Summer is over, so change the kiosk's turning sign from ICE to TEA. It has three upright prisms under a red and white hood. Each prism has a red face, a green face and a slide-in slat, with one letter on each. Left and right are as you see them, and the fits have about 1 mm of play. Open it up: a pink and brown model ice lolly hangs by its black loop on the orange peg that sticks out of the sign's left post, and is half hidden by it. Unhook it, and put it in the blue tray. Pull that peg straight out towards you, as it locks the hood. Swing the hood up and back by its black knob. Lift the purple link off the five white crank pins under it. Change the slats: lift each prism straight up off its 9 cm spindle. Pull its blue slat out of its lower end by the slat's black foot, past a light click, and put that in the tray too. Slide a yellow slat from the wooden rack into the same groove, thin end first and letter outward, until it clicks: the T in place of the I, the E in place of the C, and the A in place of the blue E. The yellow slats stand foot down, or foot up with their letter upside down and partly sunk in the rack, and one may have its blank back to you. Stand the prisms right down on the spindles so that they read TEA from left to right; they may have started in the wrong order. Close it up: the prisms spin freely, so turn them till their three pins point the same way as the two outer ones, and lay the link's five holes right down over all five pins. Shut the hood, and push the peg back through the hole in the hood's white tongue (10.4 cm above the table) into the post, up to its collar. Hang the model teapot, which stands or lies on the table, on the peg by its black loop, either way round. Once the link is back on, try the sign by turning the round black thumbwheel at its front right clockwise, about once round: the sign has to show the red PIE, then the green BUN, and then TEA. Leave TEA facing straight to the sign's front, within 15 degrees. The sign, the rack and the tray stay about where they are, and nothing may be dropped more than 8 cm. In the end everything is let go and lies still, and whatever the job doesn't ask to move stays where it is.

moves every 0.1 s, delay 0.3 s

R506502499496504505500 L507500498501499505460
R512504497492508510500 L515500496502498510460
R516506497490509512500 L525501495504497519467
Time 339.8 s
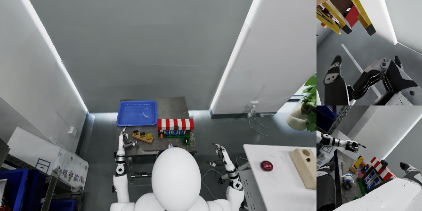C551 R580733349405480522530436570105e593768253 L456744387575442533437454563104e453774272

R517507499489509513500e473503484 L531503496505495525487e488499493
R510504500493506508500e479504492 L532503497508495528495e484498496
R500502499498502503500 L532504497509496530500
L532503498511496530500
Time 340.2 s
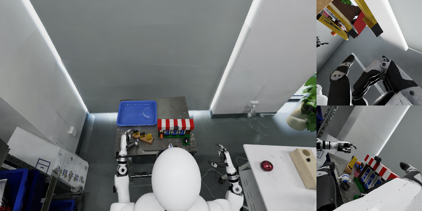C551 R586734349411472535545448573105e589768248 L463744387584458535445440558052e453774270

L532501497512497529500
L534501495513499529500e487498505
L535501493515500529500e484497505
L535503492516501529500
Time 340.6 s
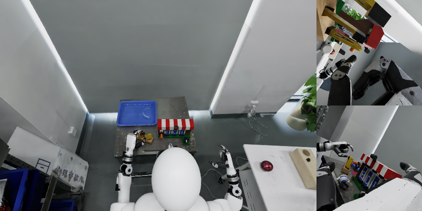C551 R587734349413469539549453573105e584769247 L476746386592492538474415546048e450774270

L535504492516501528500
L532505495516502528500
L528505497516504528500
L521506503516504528500
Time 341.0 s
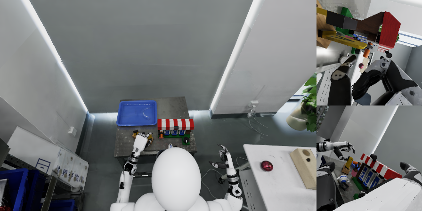C551 R587734349413469539549453573105e584769247 L490747383588524540514405526048e445773272

L517507506516505528500
L511505507513504522500
L507504506510503517500
L504502503505502509500
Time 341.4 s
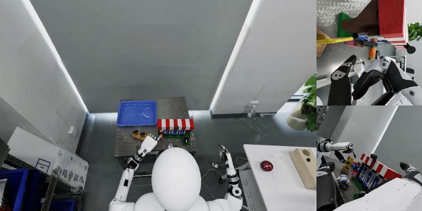C551 R587735349413469539549453573105e584769247 L501750383575549545553415504048e440771278

L501500501
hold
hold
hold
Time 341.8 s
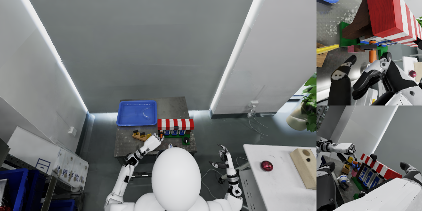C551 R587735349413469539549453573105e584769247 L503751385566558548569427493048e436768284

hold
L503501507
L506503513500502500500
L507502516
L505501516
L504500509500500499495
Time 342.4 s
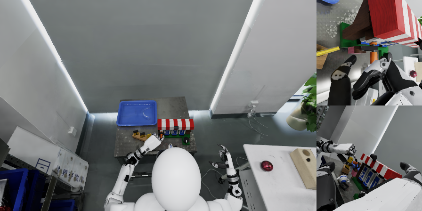C551 R587735349413469539549453573105e584769247 L504752387566558547569428493048e436768286

L502499503500500500495
L501500500500500500460
L501500501500500500460
L501500500500500500473
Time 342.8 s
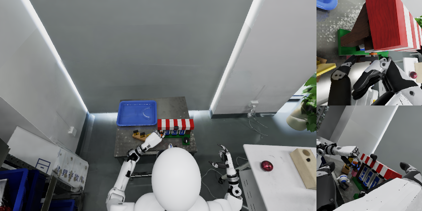C551 R587735349413469539549453573105e584769247 L505753391567558547568427492046e437767291

L500500500500500500473
L500500500500500500473
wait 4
R491500504501498495460 L501495498
R483499508502497489460 L501491496
R470499513504496480460 L500494487500501498490
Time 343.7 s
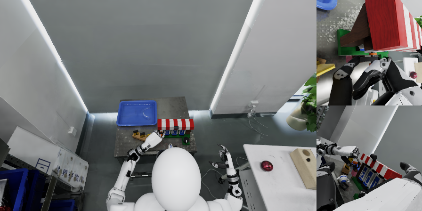C551 R587735349413469539549453573105e584769247 L505753391567558547568428492032e437767291

R461500516506495473473 L498500481
R459500517510495470486 L498503477
R460500517512496470500 L497501476
R460502516514495470500 L493496483
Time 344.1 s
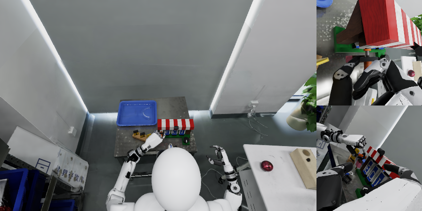C551 R578736352407488535536443574044e586770251 L506751388568557546567427491032e437767289

R459503514516495470500 L490493491500499501490
R462504514517495470500 L484487497500499503490
R463503514518495472500 L480484499499499503490
R467500515520497473500 L477482502498499504490
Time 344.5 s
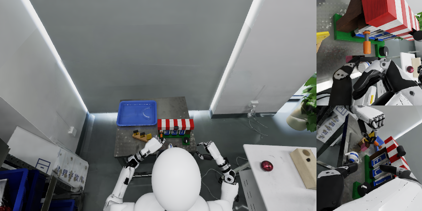C551 R561740359408524530501423564036e589771262 L505750380568557546567427491032e435768282

R473501514521498473500 L478482502498499504490e471484506
R469499514523496475500e526486526 L477481502499499504490e467481507
R470499514523495475500e522486529 L478483501499500505490
R472499515523496475500 L477481502498499505490
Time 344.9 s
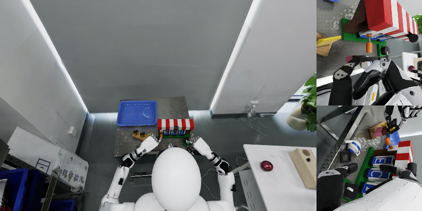C551 R545743365422550537465416541036e597768271 L498744380565561545570429494032e428766282

R470498515524496476500 L475478504498498505490
R467498513524494477500e506488532 L468474507498499508490e462464512
R468498514524494477500e509484534 L462470509496499510490e453451515
R473498516525495476500 L461473514495499513490
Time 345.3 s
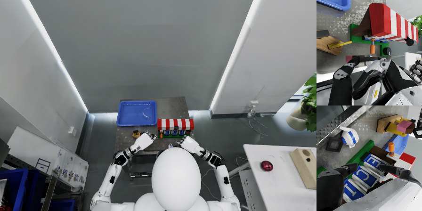C551 R532746370440562551434426512036e602764282 L489737380561567543574433498032e417758284

R472498516525494477500 L466477516494499513490
R471498515524494478500e505478537 L472482523494499513490e479452524
R473498517523495478500e507473539 L478488527494500514490e485452528
R485495518520498481500 L483497533494499516490
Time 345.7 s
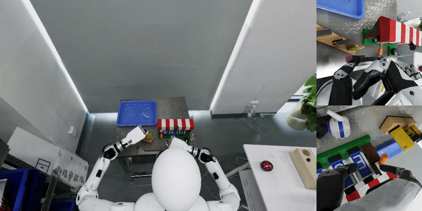C551 R519748375456559568413454484036e603759295 L475728383551578537583444503032e404742290

R490493516516499486500 L490501538495499516490
R494496508508499493500e506482517 L496513547495500518490
R498496503e511482512 L497521555496500521490
R506496507 L493523552498500522490
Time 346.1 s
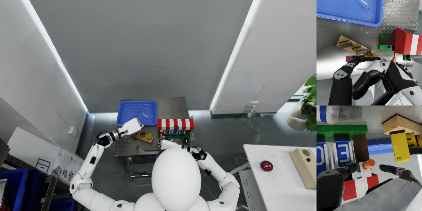C551 R509750380467548581406487469036e604752307 L467727395533590528593463509032e400726302

R504499505 L491520547500500522490
R502501502 L481523541504501523490
Re509487506 L474524537506502524490
Re511484507 L469531536508502525490
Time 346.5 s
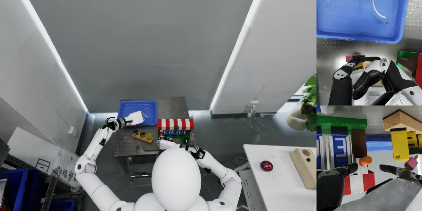C551 R507749381468545583406492468035e606747311 L464738415505597522599492511032e408710319

R505496505 L471533537511503525490e524494517
L478534536512503523490e526501516
R499502498 L483531537513504521490
Re506489505 L494526527510504513490
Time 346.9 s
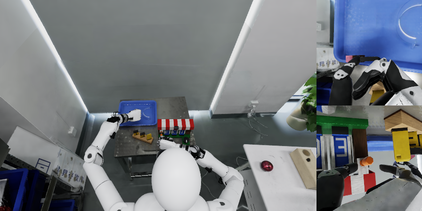C551 R508748381468545583406492468035e608744312 L452750431472590532596527509032e418705329

Re507488505 L498526516505502509490
R503497503 L499522508503501504490
L502521502
R499502499 L500513499500500500524
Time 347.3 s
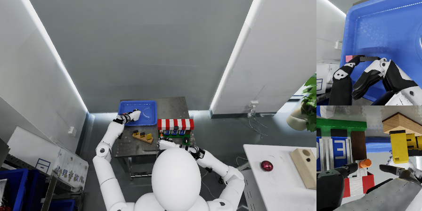C551 R507749381468546583406492468035e609743313 L446761444452574547587549511032e428708334

L501505500500500500524
L500500501501500500519
Re503494503 L500500500500500500506
Re503494502
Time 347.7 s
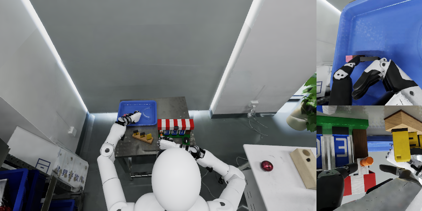C551 R508749381468545583406492468035e610741313 L446767445451572549586550512037e432712335

R501498502
hold
hold
hold
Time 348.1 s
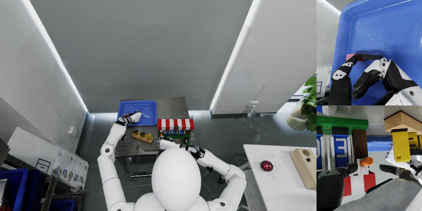C551 R508749381468545583406492468035e611740314 L447767445451572549586550511044e432712335

R498504506
R497507512
R496507514
R495505514
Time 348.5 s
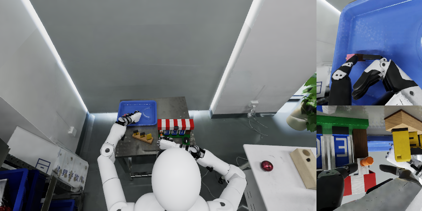C551 R508749382468545583406492468035e610740314 L447767445451572549586550511044e432712335

R496502508500500500492
R497500502500500500492
R499500500500500500471
R499501499500500500475
